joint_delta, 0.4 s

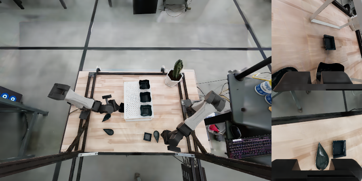R joints 34 92 51 -19 7 -38, -214 -195 59, -27 43 -86, 19 90 39, 19. L joints -1 75 23 -1 -37 -94, 1 166 49, 48 -60 -63, -12 -76 63, 0. Camera -252 24 1051, 39 0 -92, 2 -100 0

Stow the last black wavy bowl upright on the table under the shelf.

R491533487547513494502 L506553513553512513500
